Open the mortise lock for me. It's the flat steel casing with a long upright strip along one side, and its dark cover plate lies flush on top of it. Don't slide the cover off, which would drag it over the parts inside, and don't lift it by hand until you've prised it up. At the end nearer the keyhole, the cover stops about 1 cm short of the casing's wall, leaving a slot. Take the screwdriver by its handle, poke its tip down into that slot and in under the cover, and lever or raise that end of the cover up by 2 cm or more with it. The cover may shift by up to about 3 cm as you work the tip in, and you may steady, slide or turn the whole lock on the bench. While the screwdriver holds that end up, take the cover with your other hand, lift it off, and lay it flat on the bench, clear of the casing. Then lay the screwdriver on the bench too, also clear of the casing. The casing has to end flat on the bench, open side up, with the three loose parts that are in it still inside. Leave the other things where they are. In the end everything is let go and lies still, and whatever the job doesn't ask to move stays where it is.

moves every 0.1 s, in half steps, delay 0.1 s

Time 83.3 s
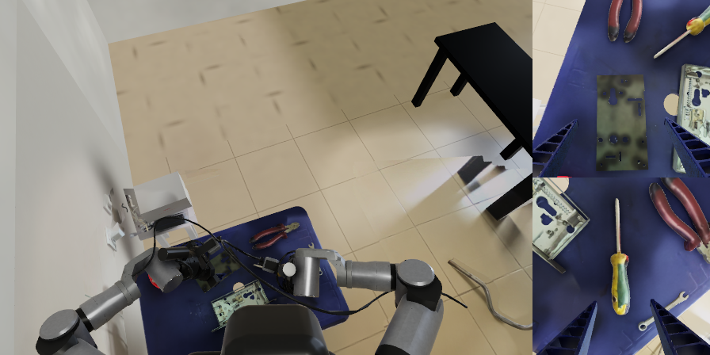C561 R523802326484596524530482594062e589713294 L459804337544584532560500420103e390720267

hold
hold
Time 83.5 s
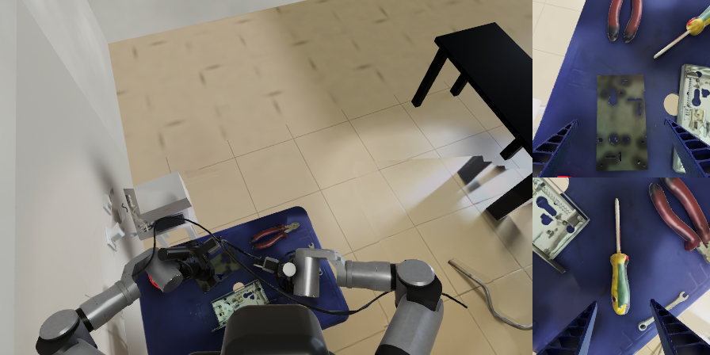C561 R523802326484596524530482594062e589713294 L459804337544584532560500420103e390720267

hold
hold
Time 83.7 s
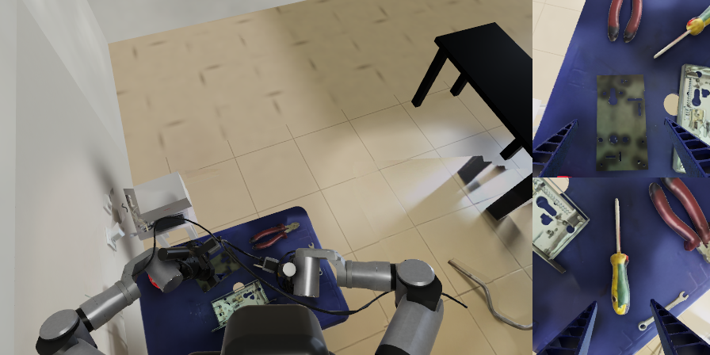C561 R523802326484596524530482594062e589713294 L459804337544584532560500420103e390720267

hold
hold
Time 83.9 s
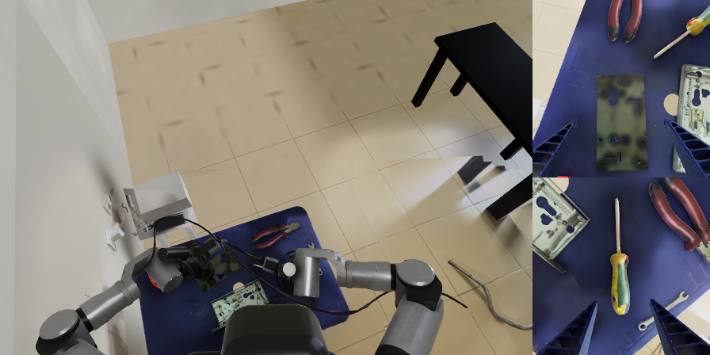C561 R523802326484596524530482594062e589713294 L459804337544584532560500420103e390720267

done
